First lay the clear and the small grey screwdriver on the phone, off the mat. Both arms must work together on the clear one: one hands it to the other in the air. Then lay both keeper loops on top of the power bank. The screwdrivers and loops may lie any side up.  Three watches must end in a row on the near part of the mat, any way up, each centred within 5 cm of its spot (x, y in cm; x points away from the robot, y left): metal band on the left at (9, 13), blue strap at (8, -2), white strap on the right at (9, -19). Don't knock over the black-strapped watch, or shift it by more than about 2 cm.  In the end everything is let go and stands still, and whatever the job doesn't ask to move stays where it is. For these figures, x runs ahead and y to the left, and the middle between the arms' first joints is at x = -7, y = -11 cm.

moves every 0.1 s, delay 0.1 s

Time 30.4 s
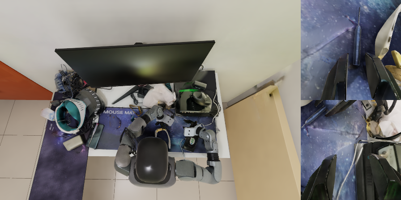C572 R562731286444569546507448585039e588700218 L537753282540576449438482424021e489700272

hold
L498502501
L499502501
hold
hold
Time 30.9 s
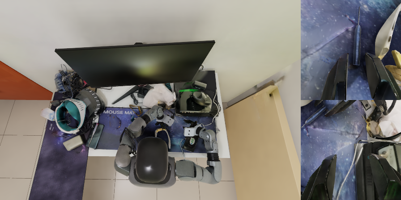C572 R562731286444569546507448585040e588700218 L537753282540577450437483424021e489701272

hold
hold
R500500500500500500486 L499500500500500500479
R500500500500500500486 L499500500500500500479
R500500500500500500492 L501499499500500500492
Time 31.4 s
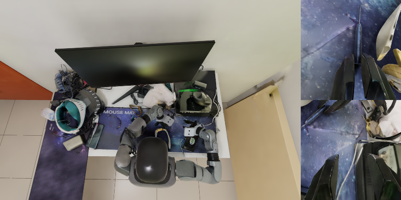C572 R562731286444569546507448585031e588700218 L537754282540577450438483424008e489701272

L501499500500500500493
L500499500500500500493
L500499500500500499493
L501492502500498499493
L501484503500495499493
